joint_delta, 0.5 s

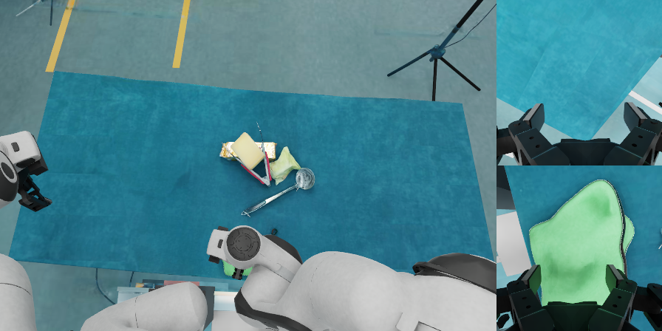R joints 58 -6 5 -166 1 161 -60, 161 55 70, 0 0 -100, 97 -22 0, 70. L joints 22 -25 23 -141 11 117 50, 287 553 297, 1 0 -100, -84 -54 0, 85. Camera 80 53 1109, 33 0 -94, 4 -100 1

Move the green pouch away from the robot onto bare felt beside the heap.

R500554500497501555504501
